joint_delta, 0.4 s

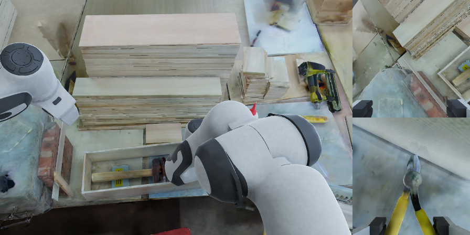R joints 30 60 -1 -108 5 168 27, 495 -76 49, -1 -1 -100, 67 -74 0, 49. L joints -34 -15 35 -152 53 146 30, 448 353 430, 28 31 -91, -39 -83 -40, 77. Camera 44 -76 1059, 54 9 -84, 16 -99 0

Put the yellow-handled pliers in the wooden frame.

R495536505531501509498457 L500500500500500500500501
